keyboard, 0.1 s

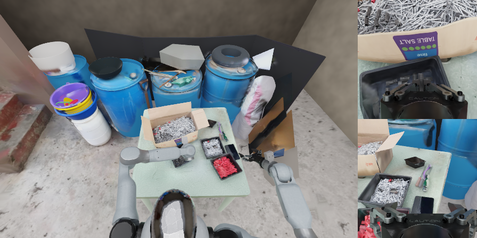R 461 992 571, -25 58 77, 94 -3 33, 101. L 22 1138 664, -11 85 51, 98 0 21, 8. Camera 1184, 0 75 66, 100 0 0

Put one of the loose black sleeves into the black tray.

L> d1 f3 x8
